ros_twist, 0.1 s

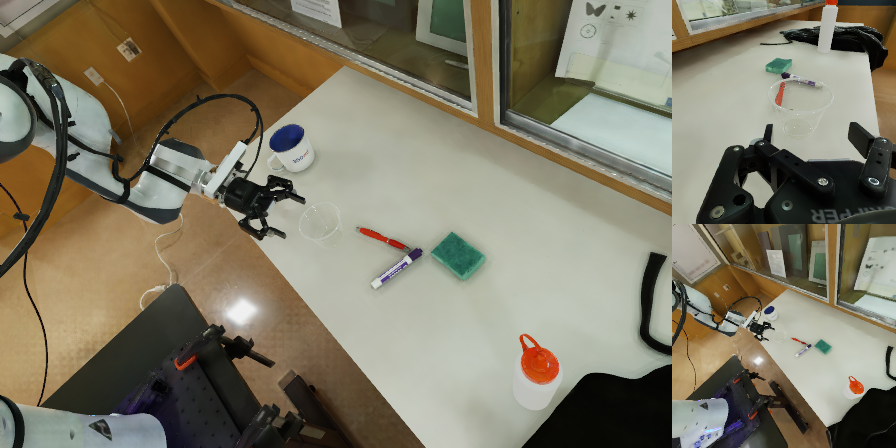R 482 184 67, 33 -88 -33, -94 -35 0, 88. Camera 386 -393 700, 17 60 -78, 70 -63 -33

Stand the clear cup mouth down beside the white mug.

twist: {linear: {x: 0.041, y: -0.090, z: -0.044}, angular: {x: 0.00, y: 0.00, z: 0.00}}
gripper: {position: 0.088}
